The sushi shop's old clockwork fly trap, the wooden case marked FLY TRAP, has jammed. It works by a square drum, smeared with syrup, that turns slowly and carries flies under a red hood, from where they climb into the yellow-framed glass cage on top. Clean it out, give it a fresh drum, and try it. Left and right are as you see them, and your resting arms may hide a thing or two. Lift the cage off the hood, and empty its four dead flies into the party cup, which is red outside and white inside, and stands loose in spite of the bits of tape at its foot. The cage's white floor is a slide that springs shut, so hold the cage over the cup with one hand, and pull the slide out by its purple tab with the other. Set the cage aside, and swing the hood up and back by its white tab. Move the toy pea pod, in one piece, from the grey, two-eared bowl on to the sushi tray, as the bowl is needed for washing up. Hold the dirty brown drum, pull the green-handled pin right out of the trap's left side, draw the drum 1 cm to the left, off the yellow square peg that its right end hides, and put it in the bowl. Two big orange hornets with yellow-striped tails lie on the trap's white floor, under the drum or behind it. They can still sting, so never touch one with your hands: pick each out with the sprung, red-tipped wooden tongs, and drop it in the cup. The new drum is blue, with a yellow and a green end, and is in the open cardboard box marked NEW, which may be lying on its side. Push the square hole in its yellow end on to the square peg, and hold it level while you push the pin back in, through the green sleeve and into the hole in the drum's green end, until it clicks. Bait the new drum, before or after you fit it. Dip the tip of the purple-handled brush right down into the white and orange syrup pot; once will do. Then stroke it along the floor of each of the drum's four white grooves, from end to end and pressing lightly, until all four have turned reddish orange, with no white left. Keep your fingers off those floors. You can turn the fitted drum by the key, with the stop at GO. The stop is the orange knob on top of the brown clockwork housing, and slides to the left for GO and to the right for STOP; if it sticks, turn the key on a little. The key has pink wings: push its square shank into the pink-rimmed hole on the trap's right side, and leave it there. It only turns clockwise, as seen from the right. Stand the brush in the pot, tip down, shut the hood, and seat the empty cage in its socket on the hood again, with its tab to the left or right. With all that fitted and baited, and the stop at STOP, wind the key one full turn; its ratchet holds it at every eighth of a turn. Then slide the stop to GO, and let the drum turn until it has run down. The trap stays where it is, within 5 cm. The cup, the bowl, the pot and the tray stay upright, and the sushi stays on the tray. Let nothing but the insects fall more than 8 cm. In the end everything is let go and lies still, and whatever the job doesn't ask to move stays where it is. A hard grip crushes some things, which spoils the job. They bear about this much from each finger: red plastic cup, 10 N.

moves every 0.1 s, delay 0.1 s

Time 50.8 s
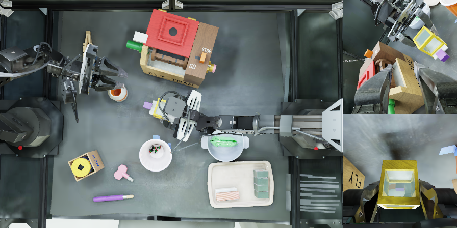C586 R492717265431570519468495405052 L467683287594524476467580450029

R503525502504497498490 L499499545518504492500
R503512502503497498490 L499501545518504492500
R503505502 L499502545519504491500
R503503503 L499503543518503492500
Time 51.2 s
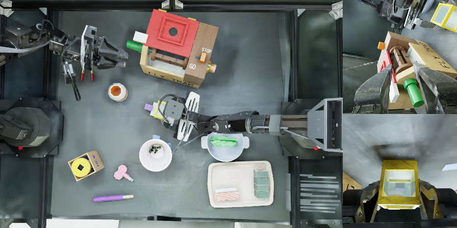C586 R492722265431570519471498404052 L467684300594521474472591470029

R503503504 L499501530512502494500
R503503504 L499501525510501495500
R503502504 L499501524509502495500
R503502503 L498502524509501496500
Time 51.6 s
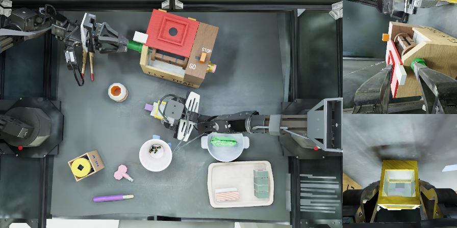C586 R492723265432570519471498404052 L468685311595517473479597488029

R502501502 L498501522508501496500
R501501502 L498499515505500497500
R502501501 L499498512504500498500
L499499511504500498500
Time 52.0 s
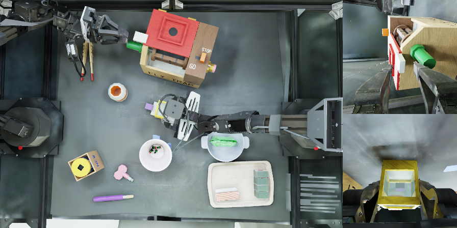C586 R492723266432570519471498404052 L467686316595516472482598496029

R501501501 L499500511504500498500
L498499512504499498500
L498499512504499498500
L498499512504499498500
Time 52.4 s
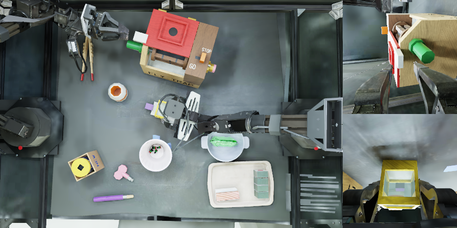C586 R492723266432570520471498404052 L468687319594516471483599501029

R501501501 L498498509503499498500
L498497506
L499497504
L499496504
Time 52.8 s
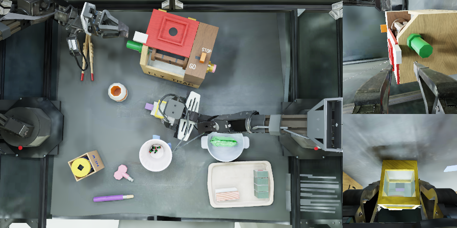C586 R492723266432570520471498404052 L467688320595516471485599504029

L499496504
L499496504
L499497503
L499497502
L499497501
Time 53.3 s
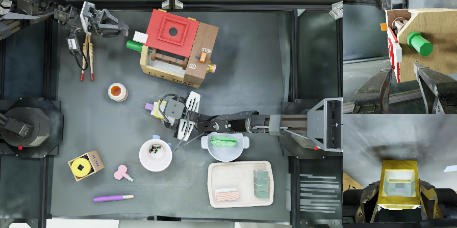C586 R492723266432570520471498404052 L467688321595515472485599503029

L500498500
L500498500
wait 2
R500500501500500500514 L509498496500500500491
R501501501500500500513 L517499492500500500491
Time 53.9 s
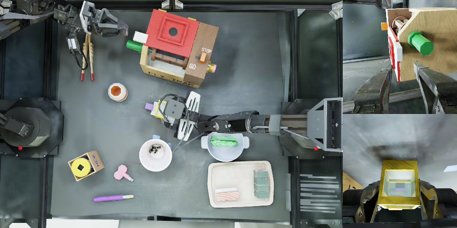C586 R493723266432571520471498404054 L467687322595515473485599503026

R499499500501500501510 L526499489500501500495
R498498497 L532500486
R506488492 L522500490
R516480490 L512501495
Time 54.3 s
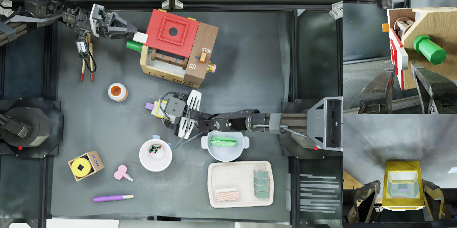C586 R494724267433571521469499405064 L476687318595515473485599504021

R522469487499499501500 L503500499496500501500
R526466485498499501500 L502496500494500502500
R518474488 L502498500495500502500
R520479485497499499500 L502494499493501502500
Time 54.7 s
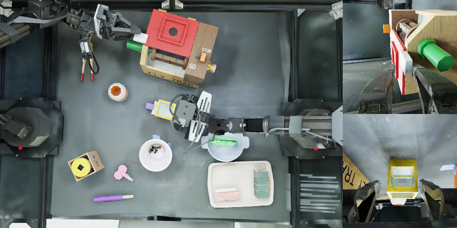C586 R502715264433571520471500404064 L476686318595515473483599498021

R526480482498497496500 L502490499490501503500
R524481481497497496500 L501489500491501502500
R527483478495498496500 L502487500490501502500
R531485477495497495500 L502486501487501503500
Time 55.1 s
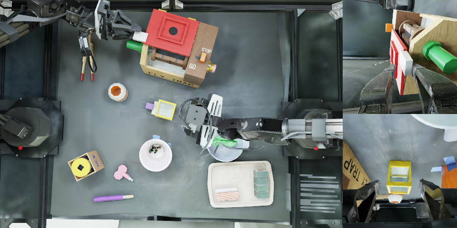C586 R510710261437575518475502403064 L477684318594515471480597487021

R527487480496497496500 L502486500489501502500
R528491479496497495500 L502485502489501503500
R531493478497496494500 L501485503487501503500
R528495480498496495500 L502486503489501503500
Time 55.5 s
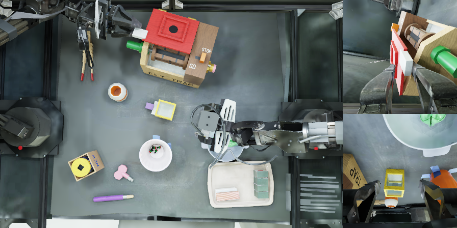C586 R521707255442580513478501402064 L477681319594515469476592470021

R529497480498495495500 L502486504488501503500
R532500479498495494500 L502486504486501504500
R527501481498495495500 L502488504488501503500
R528505480498495495500 L502489505488501503500
